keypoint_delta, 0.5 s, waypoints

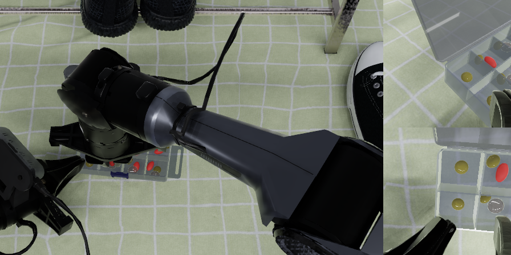R -93 671 266, -6 100 3, 100 6 -2, 9. L -148 684 256, 64 45 62, 70 -1 -72, 0. Camera 714, 2 91 42, 100 -2 0

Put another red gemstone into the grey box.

R493503496508501505491500502 L500504502496504500496504500
